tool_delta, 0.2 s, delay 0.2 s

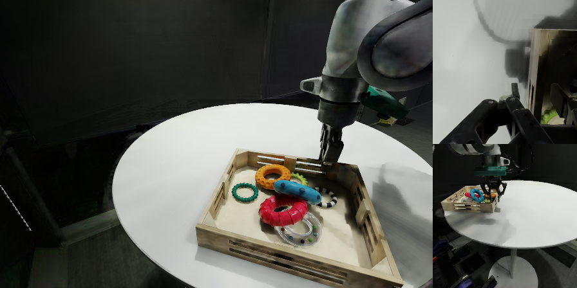R 261 310 433, 2 100 0, -33 1 -94, 41. Camera 357, -2 49 87, 100 4 0

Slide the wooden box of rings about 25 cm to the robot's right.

R498503505499498501500
